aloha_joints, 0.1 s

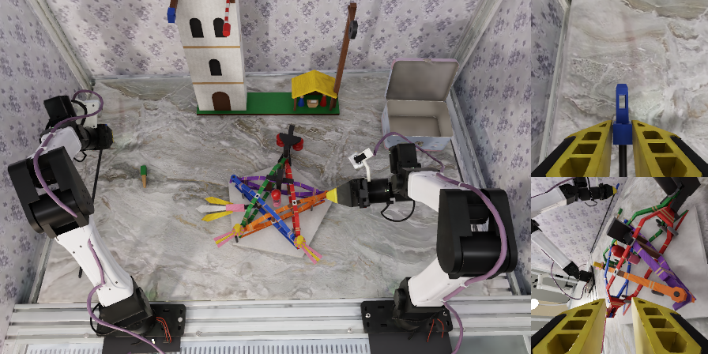R joints -1 92 42 -25 -73 -15, 265 -148 109, 8 95 -29, 49 -29 -82, 23. L joints 22 119 82 -19 14 17, 488 472 56, 60 0 -80, 3 -100 2, 15. Camera -152 2 953, 49 1 -87, -1 -100 -2
[0.379, 2.073, 1.437, -0.329, 0.238, 0.298, 0.17, -0.015, 1.607, 0.725, -0.430, -1.272, -0.268, 0.25]

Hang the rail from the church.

[0.373, 2.017, 1.464, -0.381, 0.228, 0.243, 0.00, -0.015, 1.607, 0.725, -0.430, -1.272, -0.268, 0.25]
